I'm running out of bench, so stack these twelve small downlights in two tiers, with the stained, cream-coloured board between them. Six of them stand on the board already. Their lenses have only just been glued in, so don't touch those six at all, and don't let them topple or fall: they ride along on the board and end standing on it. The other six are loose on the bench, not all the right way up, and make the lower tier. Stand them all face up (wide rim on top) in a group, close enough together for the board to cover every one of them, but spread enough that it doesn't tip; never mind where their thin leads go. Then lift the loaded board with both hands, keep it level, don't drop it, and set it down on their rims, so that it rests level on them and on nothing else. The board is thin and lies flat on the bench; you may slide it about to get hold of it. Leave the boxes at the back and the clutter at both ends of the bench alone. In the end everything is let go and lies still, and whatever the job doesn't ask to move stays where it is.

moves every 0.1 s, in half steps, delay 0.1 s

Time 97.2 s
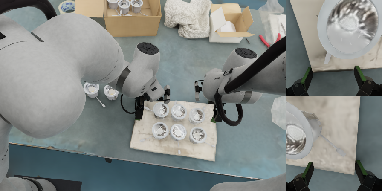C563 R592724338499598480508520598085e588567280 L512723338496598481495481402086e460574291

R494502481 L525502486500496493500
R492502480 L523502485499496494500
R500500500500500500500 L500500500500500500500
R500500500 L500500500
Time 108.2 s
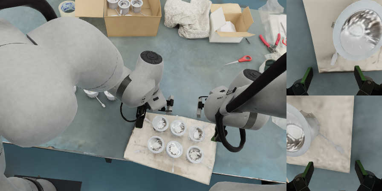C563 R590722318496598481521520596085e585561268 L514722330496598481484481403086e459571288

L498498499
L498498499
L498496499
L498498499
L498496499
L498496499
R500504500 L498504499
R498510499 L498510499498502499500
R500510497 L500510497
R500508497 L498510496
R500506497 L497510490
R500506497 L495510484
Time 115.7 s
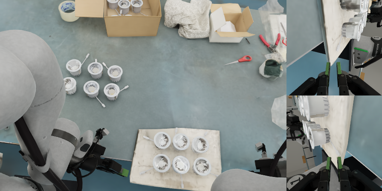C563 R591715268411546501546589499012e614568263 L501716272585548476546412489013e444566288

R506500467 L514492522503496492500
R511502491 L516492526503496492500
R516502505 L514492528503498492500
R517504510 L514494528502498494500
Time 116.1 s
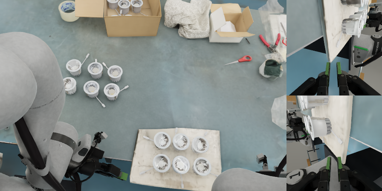C563 R589714262410544503544590497012e616569261 L501715271585547476546412489013e444566288

R517504510 L513496527502498494500
R517504510 L509498521
R517504510 L503500512
R516504509
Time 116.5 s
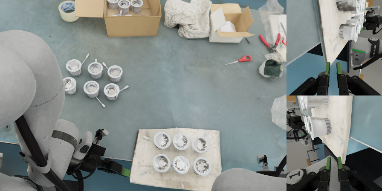C563 R590714263411545503545589497012e616569261 L502714275587545478544411489013e443566289

R510502507 L497502498
R504502505 L496500495
L498500496
hold
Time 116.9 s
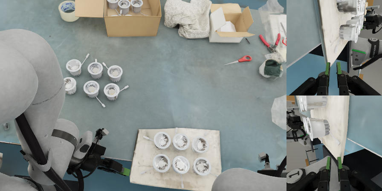C563 R592715264411546503546589498012e616569261 L502715275587545478543411489013e443567290

hold
hold
hold
hold
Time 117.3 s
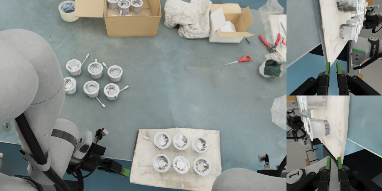C563 R591715264411545503545589498012e617569261 L502715275587545478543411489013e443567290

hold
hold
hold
R499512502500502500525 L504512501502500501525
R496524502500502500525 L510524500502500501525
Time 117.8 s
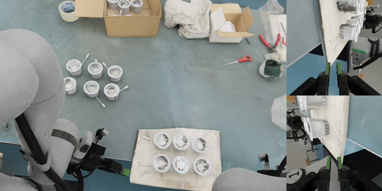C563 R591715263411545503545589498016e617570262 L502715275587545478543411489016e444567291

R490536503500504500521 L517536500499500502522
R486544505501506498512 L523546499499500502513
R480540508 L531544498499500502505
R474532508 L538538498
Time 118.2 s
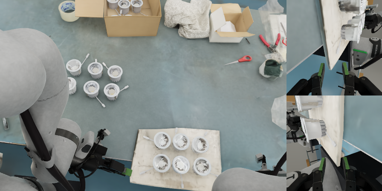C563 R590718264411545504545589497037e619572264 L504717275587544477543410488038e445570294

R480520510 L534528497
R487512508 L525520496
R493508507 L517512497
R495506506 L511510498
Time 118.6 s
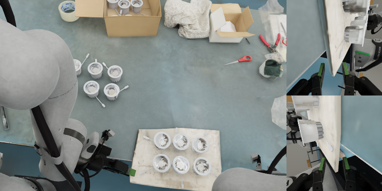C563 R587721264410544504544590497037e622574266 L507721275587544476542410489038e448573298

R496506505502502497493 L511508498502498504493
R496506505502502497493 L511506498502498504493
R496506505502502497465 L510506497502498504463
R495504504502502497470 L510506497502498504467
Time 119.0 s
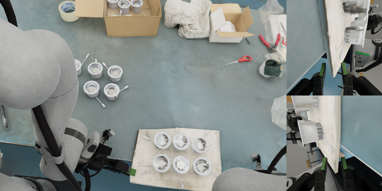C563 R587721265411544505544590497028e622574266 L507721276587544476542410488032e448574299

R494502501501500498473 L508506496502498504469
R496500499501500498483 L508506496502498504477
R496496499500500500488 L510500493500498503486
R493494500500500500488 L510496493500500500489e495496496
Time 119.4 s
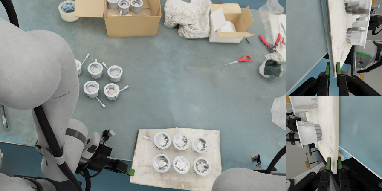C563 R588722265411546506545589497012e622574266 L507722276586545477543411488011e448574299

R494486501500500500488 L511488495499500502489e494488488
R494480501 L511482495499500502489
R495470504 L511472498
R494462505 L512464501
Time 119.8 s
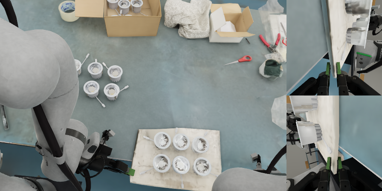C563 R588722265411546506546589497012e621574266 L507722276586545477544411488011e448573298

R493456507 L510458503
R491450506 L508452503
R490454503 L507456500
R489458502 L507462497
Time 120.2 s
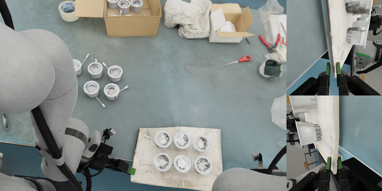C563 R588720267412547506547588498012e619572264 L508719277586546477544411488011e447571295

R488464499 L507468497
R490468497498498506490 L506474495
R490468497498498506490 L508476496
R490470497498500506490 L508478496
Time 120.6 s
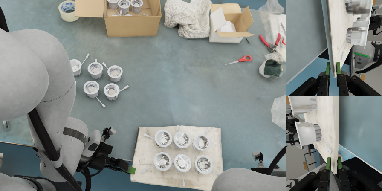C563 R588719267412547506547588498012e618570263 L508718276586546477545411488011e446569293

R491472499 L508482499
R488478499 L507488500
R488484499 L506494502
R487490498 L504498501
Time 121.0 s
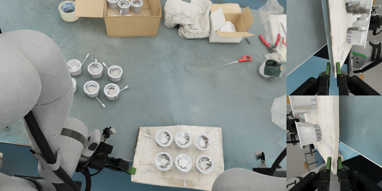C563 R589716267412547507547588498012e616569262 L508715276586546477545411489011e445567290

R487492498 L504500501
R487492498 L504502501
R490494497 L507502500
R490494497 L507502500
R490494497 L507502500
R490494497 L506502502
R490494497 L506502502
R490494497 L506502502
R490494497 L506502502
R490494497 L506502502
R490494497 L506502502
R488488506 L507496510
R488482513 L506490519
R487468532 L505476538
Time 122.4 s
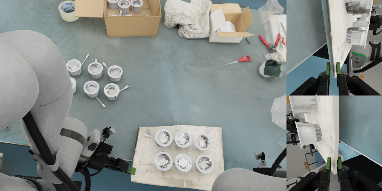C563 R588716267412547507547588498012e615568262 L508715276586546477545411489011e445566289

R485456548 L501464553
R481442568 L499450573
R477434582 L496440591
R464432597 L483436606
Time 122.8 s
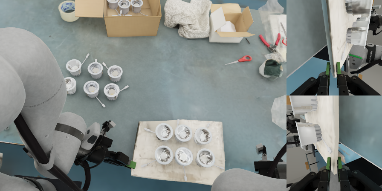C563 R588710274412547506547588497012e609565260 L508709284586546477544411490011e440563282

R451432605 L471436615
R429444604 L448448613504504498490
R411456599 L432462608
R395472587498500503490 L414478598
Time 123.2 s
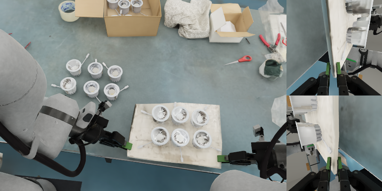C563 R581701290412547507546589498012e600561258 L501700299585547477545412488011e434559275

R385484577 L406492590
R381494572 L400500583
R378500570499502502490 L399506582498504496490
R378502570 L399510582496504495490
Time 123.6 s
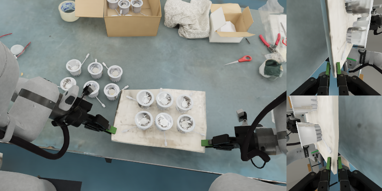C563 R566699301411545507545589498012e593559260 L485698311585548478546412487011e428558275

R378502570 L400512583496504495490
R380504571 L400516583495504494490
R378504573 L399518582495504494490
R377504574 L396518583495504494490
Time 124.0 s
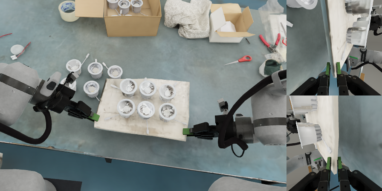C563 R552699310411545509545590497012e588559262 L471697321585548478546412486011e423560279

R375506577 L394520581495504494490
R374506579497498498490 L394520581495504494490
R373510581 L390524581495504494490
R370514581 L388526580495502494490
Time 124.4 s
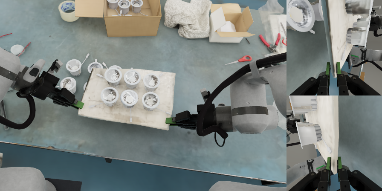C563 R536698320411545510545589497012e583559265 L456696333585548477546412485011e418563286

R367516584 L387528578494502495490
R366518586 L385530577494502495490
R366520586 L383530576494504495490
R371520582 L390532571494504495490
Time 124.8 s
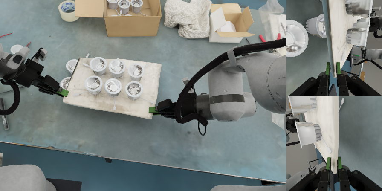C563 R519697331412546510546589496012e578561270 L438695346585548477545412485011e413568295

R379522578 L395534563492504494490
R398522569 L412536547491504496490
R414524561 L425540535492504497490
R426526555 L435542525492504497490
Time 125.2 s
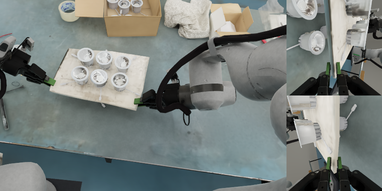C563 R506697339412546508546589496012e576564276 L426695355585547477545412485011e408574301

R434526551 L440544518492504497490
R442534547 L447552511492504497490
R448542541 L452562505492502497490
R458548534 L461566496492502497490
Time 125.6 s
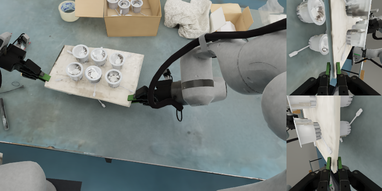C563 R502699342411546508546589496012e575566280 L422697359585547477544412485011e406578305

R466550530 L467568491494502498490
R472546529 L471564489495504496490
R475542528 L474560488
R476540527 L475558487
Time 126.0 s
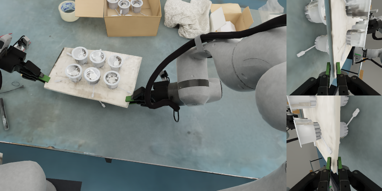C563 R500703342411546507545589494012e576569285 L420701360585546476544411487011e405581308

R477538528 L478556486
R479538529 L478556486
R479540529506502499490 L479558485
R479534529506502499490 L479554485e479536522
